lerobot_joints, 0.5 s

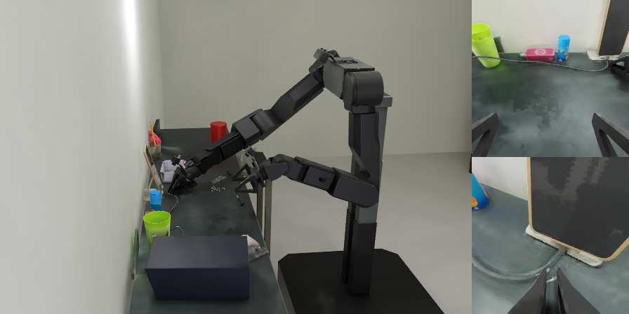R joints -51 -1 54 -28 -39 2 14, 675 12 12, 73 39 -56, 48 -88 1, 11. L joints -2 -5 1 113 4 1 -43, 438 234 128, 92 2 -39, 1 -100 -2, 99. Camera 586 1792 799, -9 -94 -34, -100 9 0
{"right_j1.pos": -50.8, "right_j2.pos": -1.3, "right_j3.pos": 53.6, "right_j4.pos": -28.0, "right_j5.pos": -39.2, "right_j6.pos": 2.4, "right_j7.pos": 14.3, "right_grip.pos": 11, "left_j1.pos": -2.2, "left_j2.pos": -5.2, "left_j3.pos": 1.2, "left_j4.pos": 112.8, "left_j5.pos": 4.2, "left_j6.pos": 0.5, "left_j7.pos": -43.5, "left_grip.pos": 99}

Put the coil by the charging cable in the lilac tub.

{"right_j1.pos": -51.7, "right_j2.pos": -3.2, "right_j3.pos": 53.6, "right_j4.pos": -24.1, "right_j5.pos": -39.3, "right_j6.pos": 3.7, "right_j7.pos": 12.2, "right_grip.pos": 11, "left_j1.pos": -2.5, "left_j2.pos": -5.4, "left_j3.pos": 1.4, "left_j4.pos": 112.7, "left_j5.pos": 4.5, "left_j6.pos": 0.4, "left_j7.pos": -43.0, "left_grip.pos": 99}
